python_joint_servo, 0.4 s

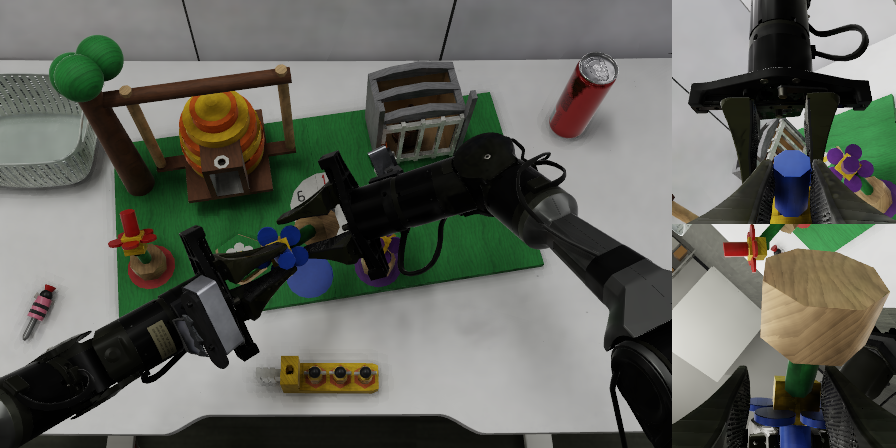R joints 26 107 -72 72 60 25, 288 38 219, -10 88 -46, -67 -40 -62, 37. L joints -34 70 -21 29 -38 22, 245 56 246, 60 -78 -20, -69 -36 -63, 17. Camera -1 -8 889, 41 1 -91, 2 -100 0
right.servo_j([0.462, 1.862, -1.250, 1.258, 1.053, 0.431])
right.gripper.move(0.037)
left.servo_j([-0.601, 1.227, -0.364, 0.503, -0.665, 0.382])
left.gripper.move(0.017)

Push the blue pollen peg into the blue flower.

right.servo_j([0.457, 1.868, -1.252, 1.255, 1.040, 0.435])
right.gripper.move(0.038)
left.servo_j([-0.597, 1.228, -0.362, 0.500, -0.704, 0.387])
left.gripper.move(0.000)
